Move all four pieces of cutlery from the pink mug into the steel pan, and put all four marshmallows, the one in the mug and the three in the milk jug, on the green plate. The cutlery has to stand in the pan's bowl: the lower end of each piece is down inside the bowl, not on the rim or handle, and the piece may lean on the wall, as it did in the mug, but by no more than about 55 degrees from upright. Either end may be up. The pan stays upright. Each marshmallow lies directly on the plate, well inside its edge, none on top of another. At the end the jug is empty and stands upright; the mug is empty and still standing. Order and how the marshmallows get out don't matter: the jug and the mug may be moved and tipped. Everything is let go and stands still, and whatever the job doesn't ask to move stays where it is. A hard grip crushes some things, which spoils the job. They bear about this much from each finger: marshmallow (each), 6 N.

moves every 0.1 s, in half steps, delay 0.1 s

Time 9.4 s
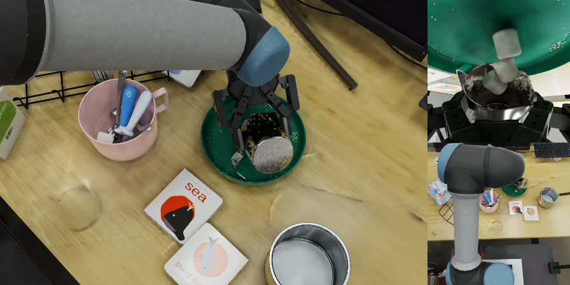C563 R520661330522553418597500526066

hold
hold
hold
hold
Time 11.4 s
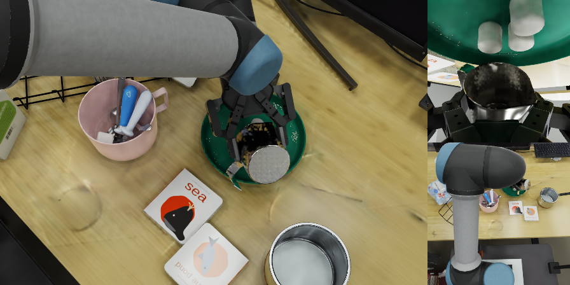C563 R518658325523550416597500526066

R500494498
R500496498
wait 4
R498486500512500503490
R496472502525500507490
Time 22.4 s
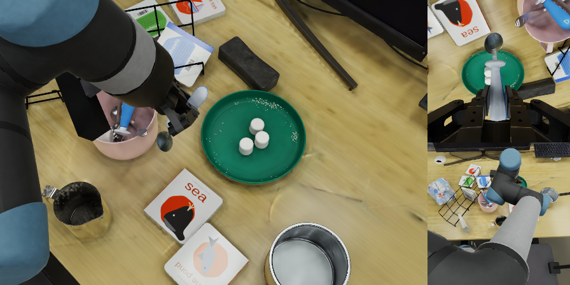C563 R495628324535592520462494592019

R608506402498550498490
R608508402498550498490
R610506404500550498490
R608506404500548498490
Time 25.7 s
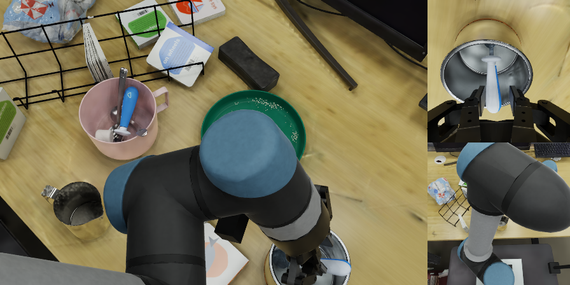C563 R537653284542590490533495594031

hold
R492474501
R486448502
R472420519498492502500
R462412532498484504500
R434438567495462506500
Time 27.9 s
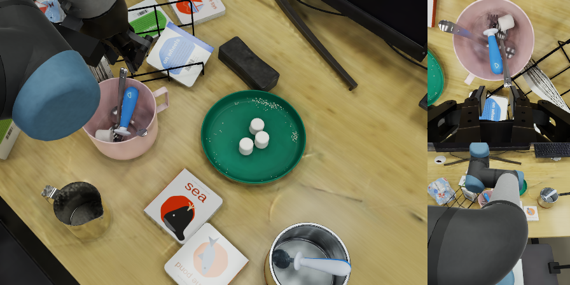C563 R462639358505599513407500537031

R488498515500492502500
R502496502
R502496502
R504496500
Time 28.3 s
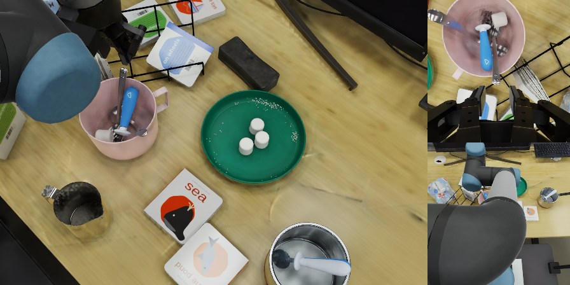C563 R460639360503599513406499534031

R502496500
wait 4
R502518502
R502536504502498498500
R501550506
R499550506
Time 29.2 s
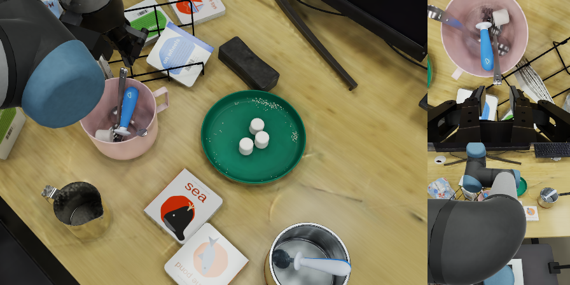C563 R461643360504599515406499533031

R498540504
R498530502
R498522502
R498524502
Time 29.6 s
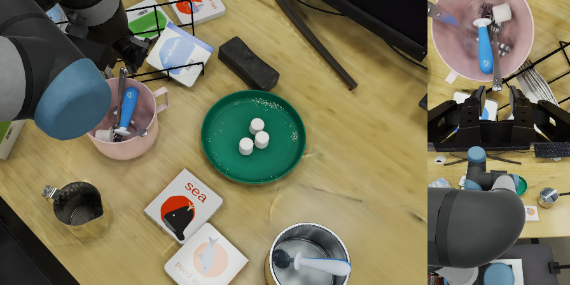C563 R461649361505599515406499533031

R496518500500498500469
R496510500500498500469
R496504500500498502470
R496504500500500502484
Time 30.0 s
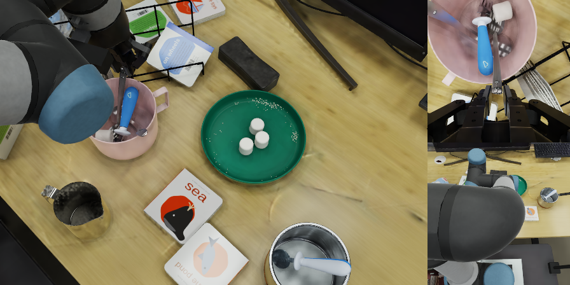C563 R461650362504599515405499532009

R498504498500500502490
R498504498500500500490
R497488490512500497490
R494474483525500493490
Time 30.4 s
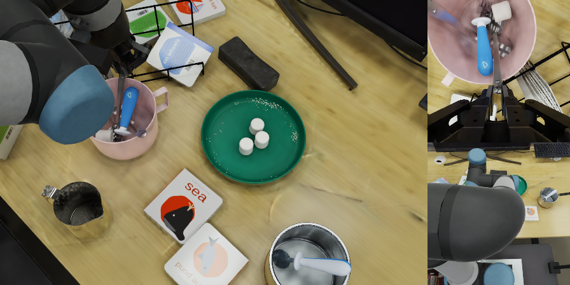C563 R461650361504599516405499532009

R491454471542500489490
R490446469548498485490
R492428467550498486490
R495416471548498485490
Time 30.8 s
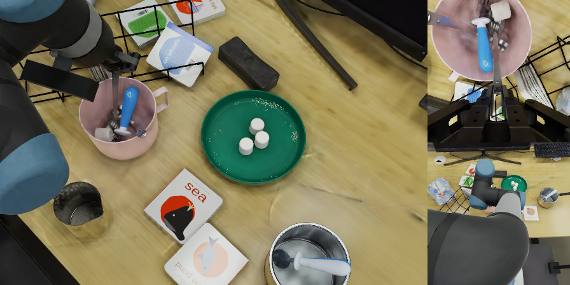C563 R459641356512590543405498531009

R506394485531500492490
R512382497515500496490
R515386506
R511406505502500498490
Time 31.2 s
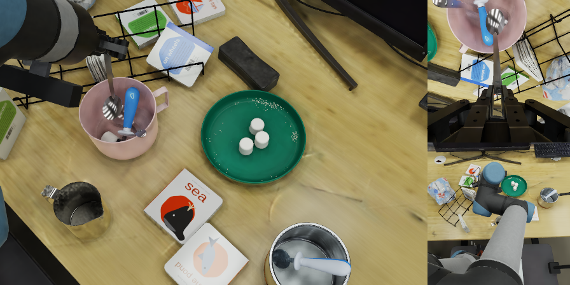C563 R460622354514583555405497530009

R508446503
R504476500
hold
hold
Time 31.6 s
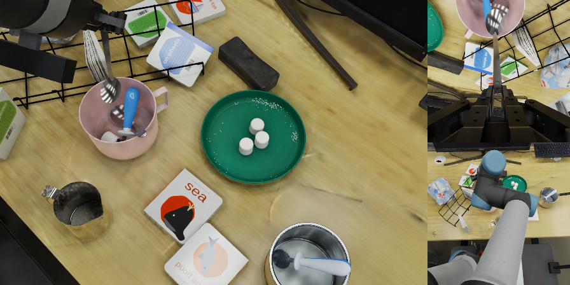C563 R461615355515582555405497530009

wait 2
R516494486500510500490
R532492469500518500490
R563490439500534500490
R582490421500544500490
R600492401500556502490
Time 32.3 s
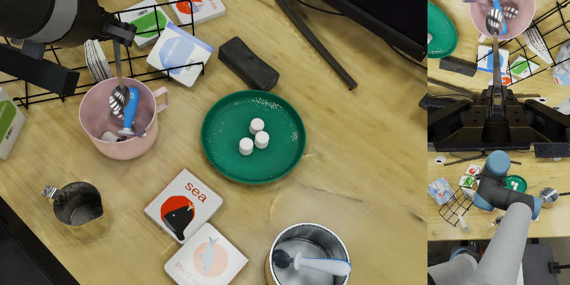C563 R471613346524582552411497546009

R602492397500558502490
R607496392500560502490
R607496394500560500490
R609498392500560500490
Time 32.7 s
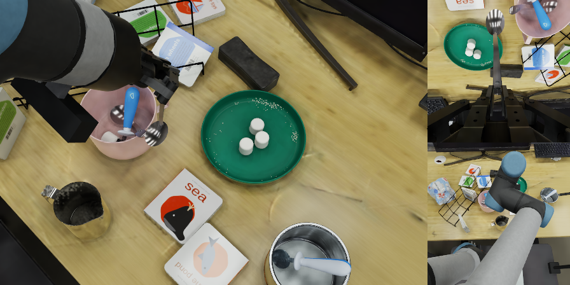C563 R490612327541582539434496575009

R609498392500560502490
R609500392500560502490
R609500394500560502490
R607504394500560500490
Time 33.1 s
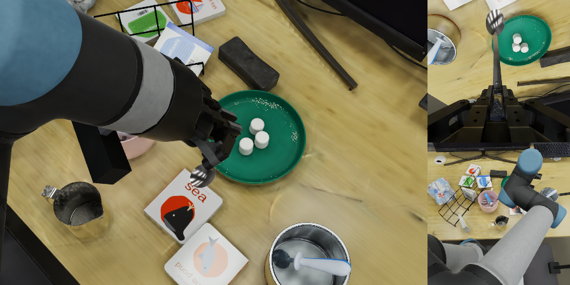C563 R507612310551583524463496593009

R609506392500560500490
R607512392500560500490
R607514392500560502490
R600520399500556502490
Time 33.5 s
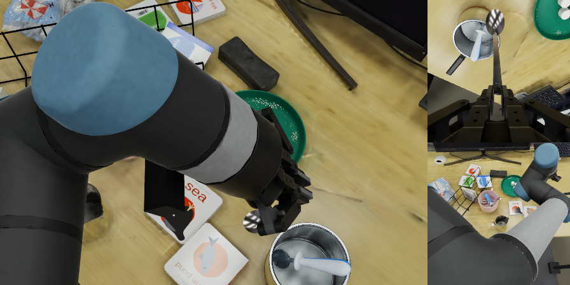C563 R528614288556583501504496600009

R598522403500554502490
R575520426500542500490
R557516442500532500490
R527510473500516500490
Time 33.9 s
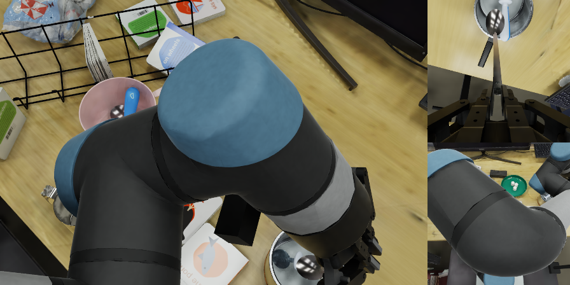C563 R543617274553583486532496595009

R514506487500506500490
hold
hold
hold
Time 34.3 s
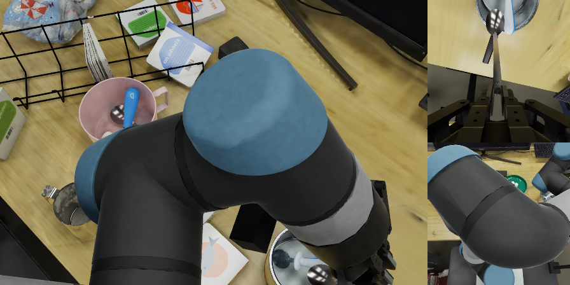C563 R544617272553583484534496594009

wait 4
R498522500
R494542501
R492568503
R490578503
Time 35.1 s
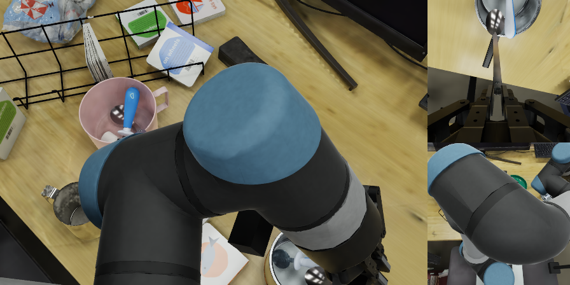C563 R544624272553583484534496594009

R490582503
R489576505
R491554505
R494538503
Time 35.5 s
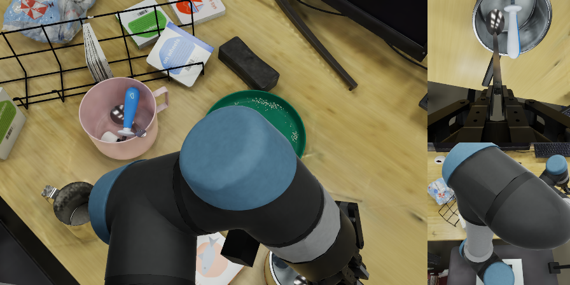C563 R542637273553583484534496594009

R494526501
R494526501
R496516502500500502514
R498508502500500502512
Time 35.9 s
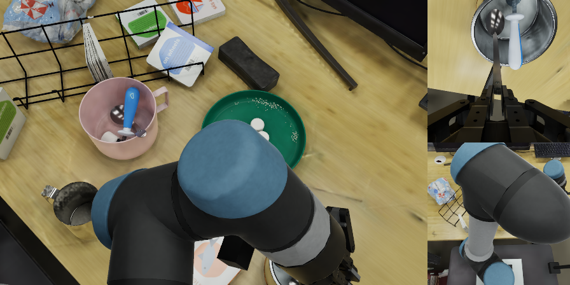C563 R542641273553583484534496594009

R498502502500500500512
R498502502500500500505
hold
hold
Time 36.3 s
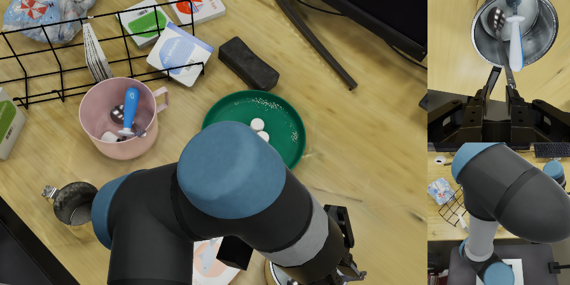C563 R541641273553584484534497594022

hold
hold
R492474503
R483448506
R459440527496486502500
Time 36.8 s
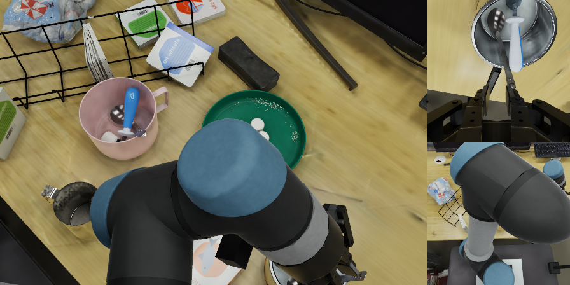C563 R540638273552584484534497594022

R442450548493474505500
R417482577487452511513
R403502593484442514513
R391522606482432516512
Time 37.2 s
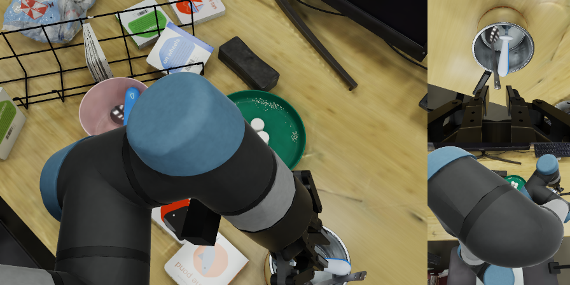C563 R527633285551586491510505599033

R389520606484432516500
R389522606482432516500
R389520604482432514500
R389522606482432514500
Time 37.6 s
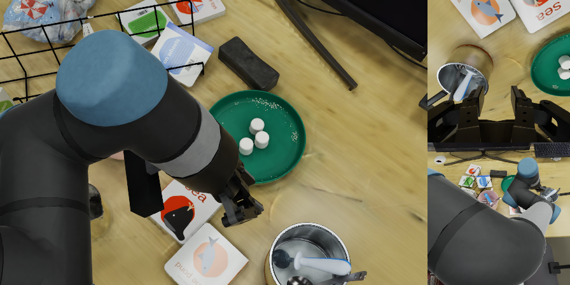C563 R507638304543590501467514593034

R389522604484432516500
R389522604482434516500
R389522604482432516500
R389520604482432514500
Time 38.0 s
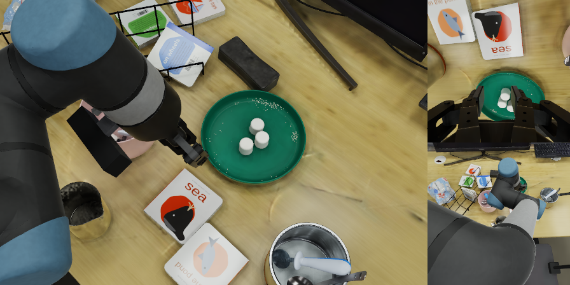C563 R487642323532595507431518570034

R391520604484432516500
R398518599484438514500
R405518594484440514500
R425514570489454511500
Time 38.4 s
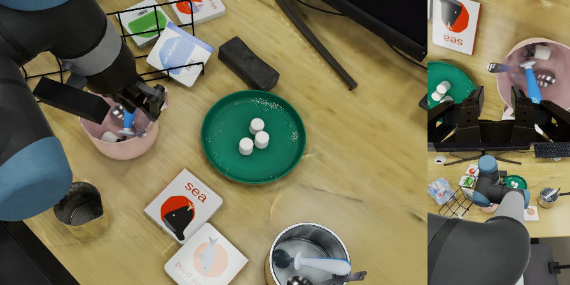C563 R468646341519598507407516535034

R444510552491464509500
R475504525496484504500
R490500513498492502500
hold
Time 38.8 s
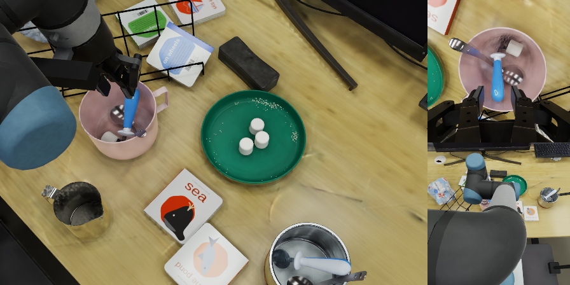C563 R461647348514599506403513520034

hold
hold
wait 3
R504522502500496498500
R506544505500492496500
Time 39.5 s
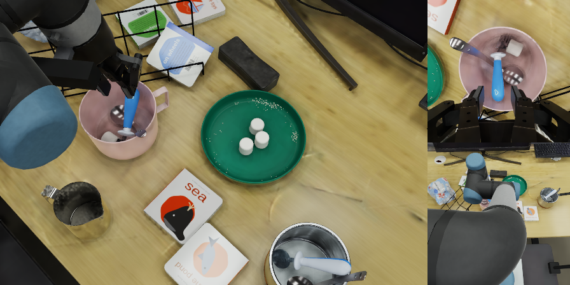C563 R461648348514599506403513519034

R507562505500490496500
R506562505500492496500
R504550502
R502538502
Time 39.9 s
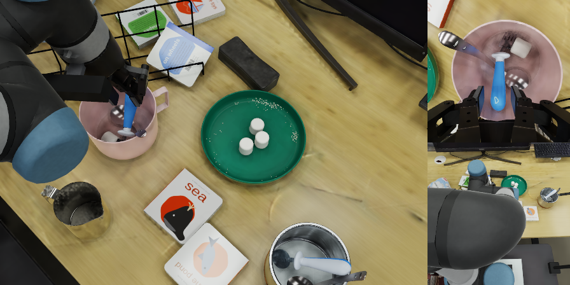C563 R463658349517598508402516514034

R502526500
R500524500
R498516498498500502473
R498508498498500502473
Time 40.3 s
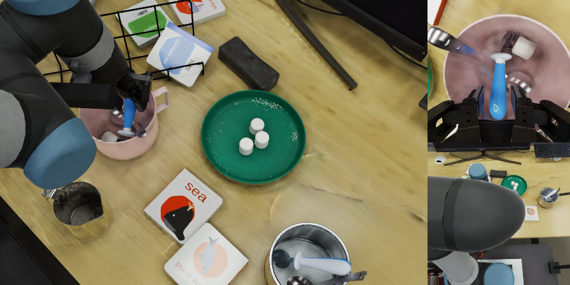C563 R463662350517598508402516514034

R498502498500500500473
R498502500500500500487
R498502500500500500488
R498502500500500500488
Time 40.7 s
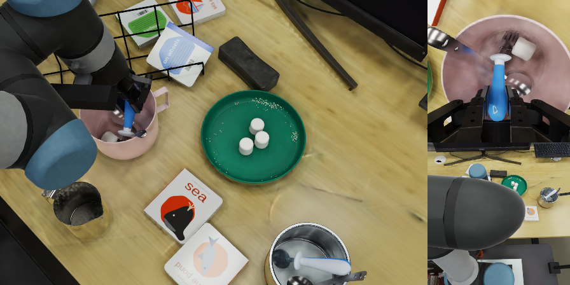C563 R463662349516598507402515514019

R500482504510498499490
R501462510520498498490
R501424512533496496490
R499404512539496494490
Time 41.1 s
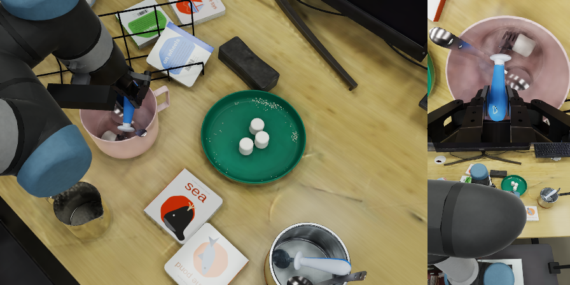C563 R463656351517597518402515514019

R497380508543496495490
R497374506543496495490
R498388502537496496490
R498410500529496495490
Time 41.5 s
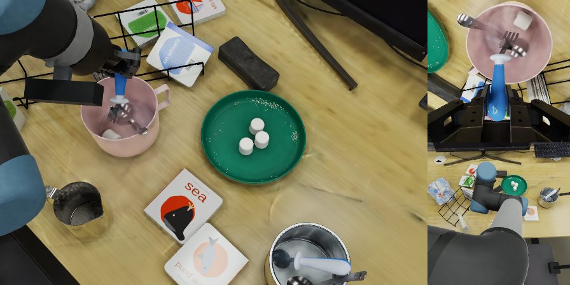C563 R463634352519588543402514515019

R498454500514498498490
R498480500506500499490
hold
hold
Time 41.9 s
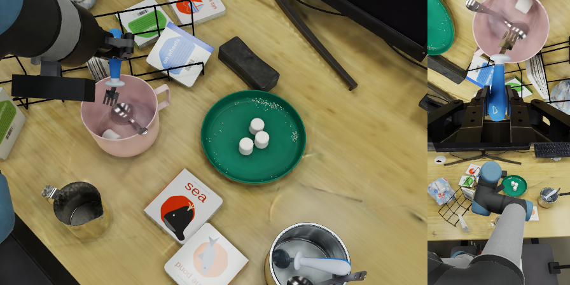C563 R463629352520585548402514516019

hold
R518494486502508498490
R533486474502516496490
R566476449505530494490
R584472435505540493490
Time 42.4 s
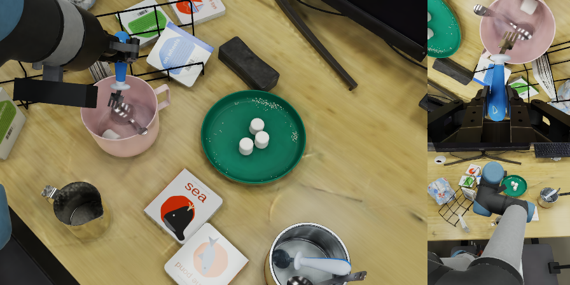C563 R466627349524584548404515522019

R608474418507550491490
R613476412507554489490
R617482407507556489490
R617488407507556489490
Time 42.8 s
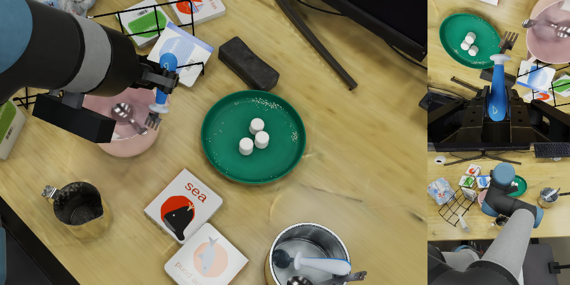C563 R488622333545580540418519554019

R617496409507554491490
R617498409507554489490
R617502409507554489490
R617506407507556489490
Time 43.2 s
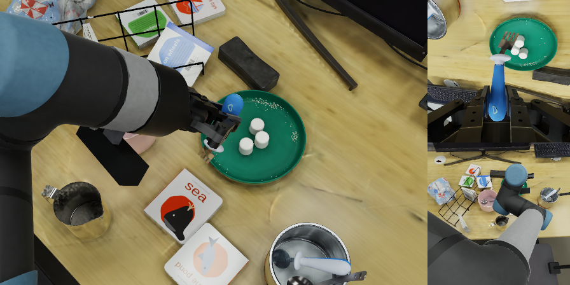C563 R509622316562575525443521579019

R619512407507556489490
R619516407507556489490
R611522414507552489490
R604526417507548491490
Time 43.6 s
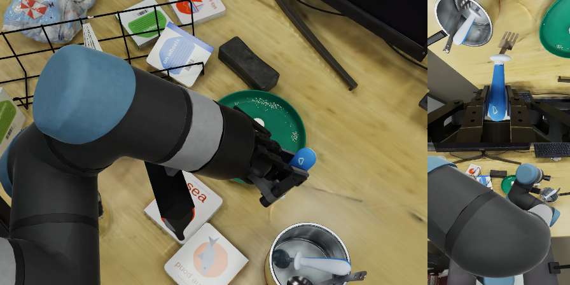C563 R530625300572569505475520595019

R580526437505536493490
R562522451505528494490
R531512477502514496490
R515506490500506498490
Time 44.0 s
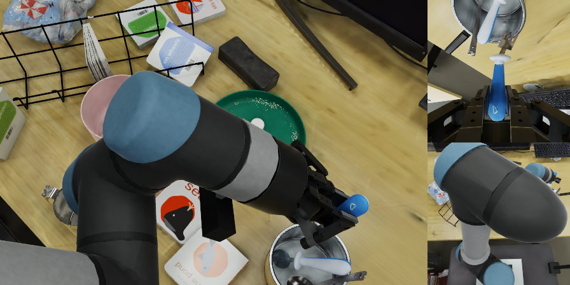C563 R541628291574567493493518598019

hold
hold
hold
hold
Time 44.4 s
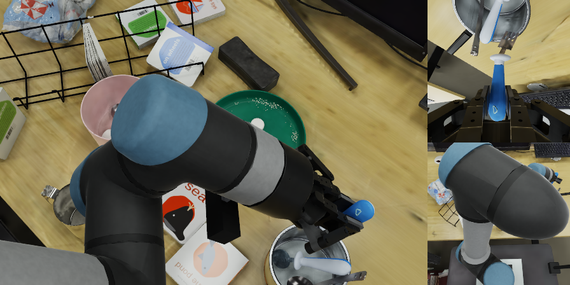C563 R542629290574567492494518598019

R500524500
R496550500
R494578501
R492586501
R492570501
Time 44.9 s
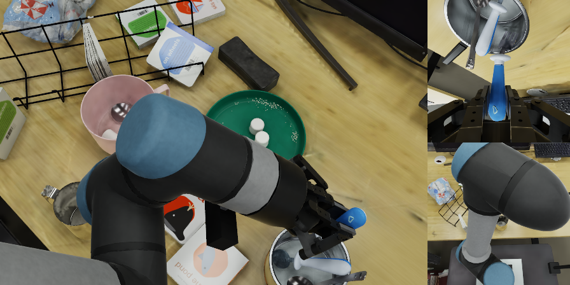C563 R541640290574566492494518598019

R492550499
R494532499
R496532500
R496520500500500502514
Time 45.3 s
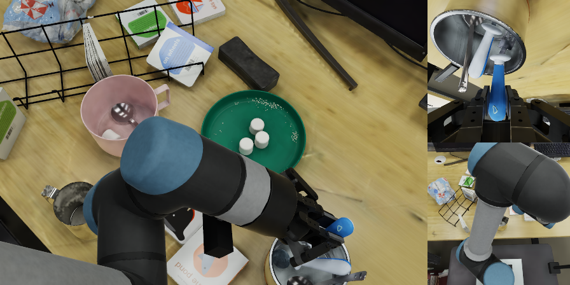C563 R540647290574566492494518598019

R498510500502500502512
R498502500502500502512
R498500500500500500505
hold
